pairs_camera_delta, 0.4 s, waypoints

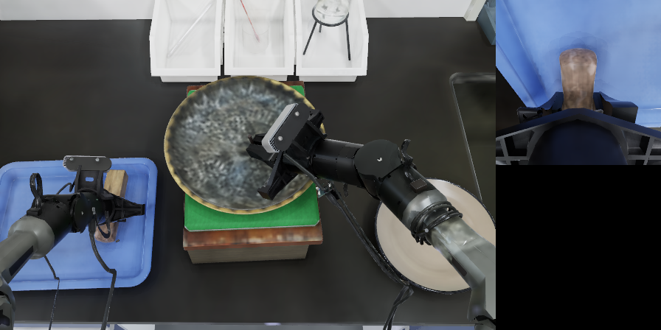R 18 -29 763, -72 -17 68, -52 77 -36, 5. L -263 78 904, 5 3 100, -100 -4 5, 36. Camera 869, -2 -48 -88

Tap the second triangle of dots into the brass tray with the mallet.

R: position x=+1 y=-2 z=+0 rotation rx=+0.6 ry=-0.2 rz=+0.2 grip=-5 | L: position x=-4 y=+11 z=+17 rotation rx=-1.0 ry=-0.7 rz=+0.3 grip=+31
